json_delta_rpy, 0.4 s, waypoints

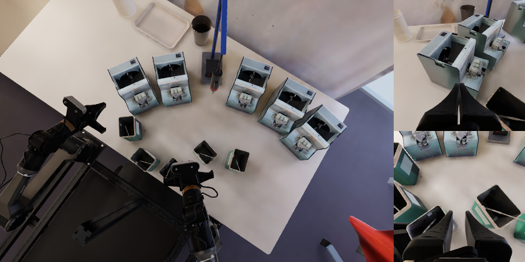R 173 -102 189, 45 47 -76, 67 -74 -6, 16. L 181 275 193, 85 -7 -52, -11 -99 -4, 0. Camera 171 -138 989, 15 9 -98, 55 -84 1

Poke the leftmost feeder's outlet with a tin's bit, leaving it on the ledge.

{"right": {"position": {"x": -13.4, "y": 117.8, "z": -1.7}, "rotation": {"roll": -7.1, "pitch": 4.6, "yaw": 13.7}, "grip": 0.15}, "left": {"position": {"x": -5.0, "y": -31.9, "z": -18.1}, "rotation": {"roll": -6.0, "pitch": 10.7, "yaw": -10.3}}}
